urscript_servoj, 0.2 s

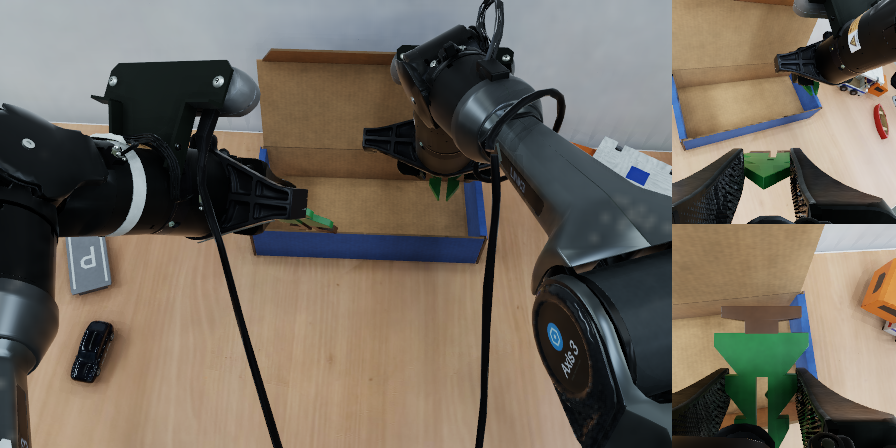R joints 17 105 -80 -18 54 35, 411 -67 121, 36 -14 -92, -13 -99 10, 43. L joints 17 64 -54 -42 67 41, 270 100 246, 52 -49 -70, -32 -87 37, 31. Camera -30 23 655, 56 4 -83, 7 -100 0
servoj([0.2948, 1.8289, -1.3936, -0.3183, 0.9512, 0.6095]) # right
rq_move(144) # right
servoj([0.2977, 1.1144, -0.9486, -0.7398, 1.1706, 0.7156]) # left
rq_move(176) # left

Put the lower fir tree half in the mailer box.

servoj([0.3301, 1.9291, -1.4063, -0.4689, 0.9449, 0.5703]) # right
rq_move(255) # right
rq_move(255) # left
